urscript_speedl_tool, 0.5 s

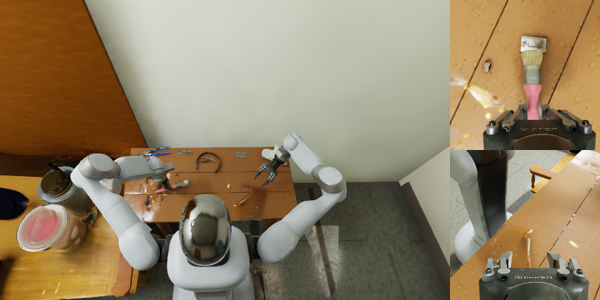R 217 1247 592, -56 71 -43, -60 1 80, 56. L -299 1364 605, 12 99 6, 44 0 -90, 18. Camera 1391, 2 84 54, 100 -2 0

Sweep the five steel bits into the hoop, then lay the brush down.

speedl(in_tool([0.000, 0.000, 0.000, 0.00, 0.00, 0.00]), a=5) # right
rq_move(114) # right
speedl(in_tool([0.063, 0.030, 0.007, 0.02, 0.00, -0.25]), a=5) # left
rq_move(255) # left
